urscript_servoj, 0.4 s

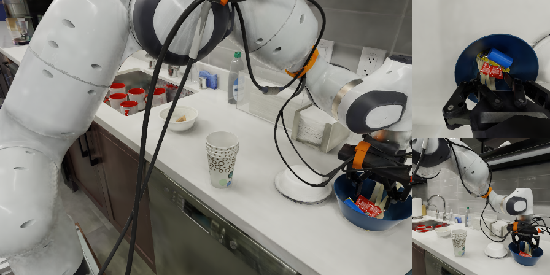R joints -13 34 -9 -94 6 133 -30, 667 -254 48, 10 -4 -99, -11 99 -5, 66. Camera 13 -455 539, 52 69 -50, 80 -60 0
servoj([-0.2345, 0.5930, -0.1510, -1.6337, 0.1070, 2.3202, -0.5185])
rq_move(64)

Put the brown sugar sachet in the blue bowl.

servoj([-0.2202, 0.5306, -0.1583, -1.6519, 0.0955, 2.2763, -0.4975])
